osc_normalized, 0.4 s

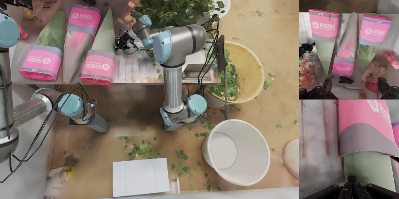R 461 141 52, -16 67 -73, 11 74 66, 1. L 290 443 564, 48 2 -88, -2 100 1, 88. Camera -248 -8 1097, 30 -7 -95, -3 -100 7

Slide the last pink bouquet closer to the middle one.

[-0.029, -0.209, 0.128, 0.000, 0.000, 0.000, 1.00, 0.000, 0.000, 0.000, 0.000, 0.000, 0.000, -1.00]
